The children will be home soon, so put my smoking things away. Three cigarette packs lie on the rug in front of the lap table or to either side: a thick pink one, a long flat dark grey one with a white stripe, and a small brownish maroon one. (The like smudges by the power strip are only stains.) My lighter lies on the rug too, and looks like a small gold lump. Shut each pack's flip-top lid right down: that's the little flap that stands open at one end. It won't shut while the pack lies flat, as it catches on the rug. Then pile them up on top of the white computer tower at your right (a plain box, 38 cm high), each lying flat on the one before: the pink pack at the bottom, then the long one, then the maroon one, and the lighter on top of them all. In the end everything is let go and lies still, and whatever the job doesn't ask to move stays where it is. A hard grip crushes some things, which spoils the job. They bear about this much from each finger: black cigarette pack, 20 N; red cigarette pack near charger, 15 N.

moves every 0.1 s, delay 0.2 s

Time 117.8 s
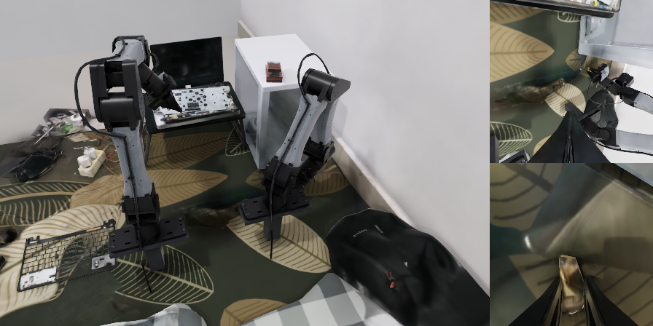C542 R548733478471591530571499571024 L452649477555582517578442525000

R498500498
R498500498
R498500498
R498500498
R498500498
R498500498
R499500498
R499500498
R499500498
R499500498
R499500498
R499500498
R500500498
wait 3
R500482499499501500500
R500465500500502501500
R502446501500504501500
R503437503501506502500
R498434499499509505500
R495433496498512508500
R494431496499513510500
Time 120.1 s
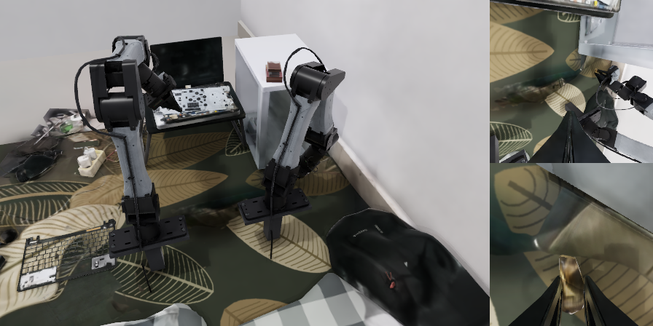C542 R549718480474591533572496569024 L452649477555582517578442525000

R493429496500514510500
R491428497500515510500
R490427498500515510500
R489426500500515509500
R488427501500515508500
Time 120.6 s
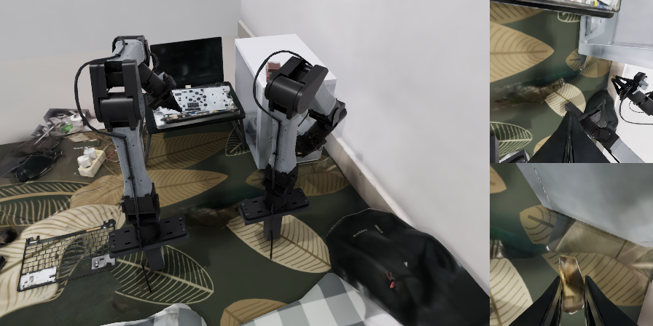C542 R550691481475589539582497558024 L452649477555582517578442525000

R485427501500516507500
R483427502499516507500
R481428503499516505500
R482428503498516504500
R481431503497517502500
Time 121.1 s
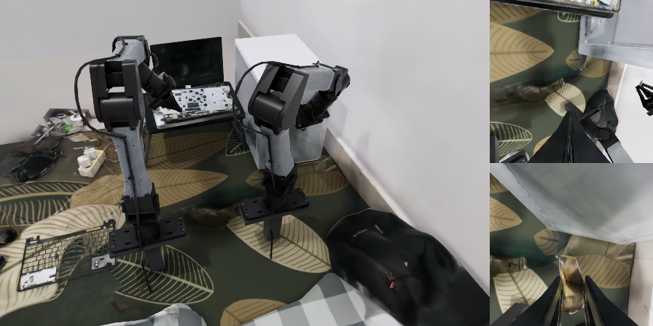C542 R547663483478586545591501543024 L452649477555582517578442525000

R482431504496518501500
R483435509495520500500
R484439513495521500500
R486451524494522500500
R488460532493523499500
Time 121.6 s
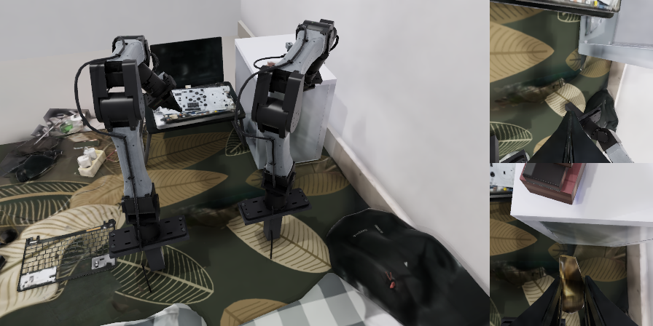C542 R538634488484587547596502529024 L452649477555582517578442525000

R492472537494522498500
R495481539496520497500
R499488531497517497500
R499492531499515496500
R498493530501512496500
